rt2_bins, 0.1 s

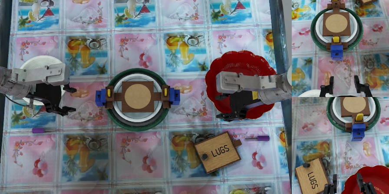R 407 -183 109, 1 58 -81, 100 -2 -1, 43. L 436 211 110, -1 -63 -78, -100 1 1, 45. Camera 130 21 1089, 30 -1 -95, -3 -100 0

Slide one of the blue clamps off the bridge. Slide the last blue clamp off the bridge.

0 135 144 128 131 128 128 81 130 121 128 129 128 127 80
